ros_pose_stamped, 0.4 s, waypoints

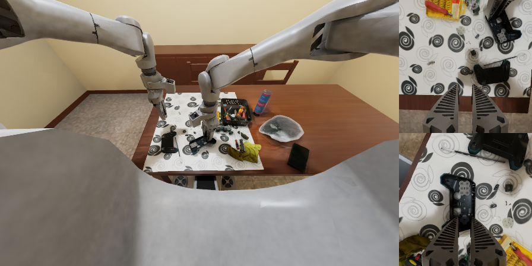R 175 -13 26, 0 0 -100, 87 50 0, 32. L 269 237 112, 0 0 -100, -100 -5 0, 36. Base. Head 0 51. Camera -237 25 560, 64 1 -77, 0 -100 -1
right_pose: {position: {x: 0.1754, y: -0.0130, z: 0.0263}, orientation: {x: 0.500, y: 0.866, z: 0.002, w: 0.001}}
right_gripper: {position: 0.0325}
left_pose: {position: {x: 0.2688, y: 0.2374, z: 0.1121}, orientation: {x: -0.723, y: 0.691, z: -0.001, w: 0.001}}
left_gripper: {position: 0.0363}
base: {forward: 0.0000, left: 0.0000, turn_left: 0.000}
head: {pan: 0.000, tilt: 0.884}

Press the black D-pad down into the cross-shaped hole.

right_pose: {position: {x: 0.1730, y: -0.0145, z: 0.0280}, orientation: {x: 0.499, y: 0.866, z: -0.002, w: -0.001}}
right_gripper: {position: 0.0298}
left_pose: {position: {x: 0.2688, y: 0.2373, z: 0.1123}, orientation: {x: -0.723, y: 0.691, z: -0.001, w: 0.001}}
left_gripper: {position: 0.0373}
base: {forward: -0.0002, left: -0.0001, turn_left: 0.000}
head: {pan: 0.000, tilt: 0.881}
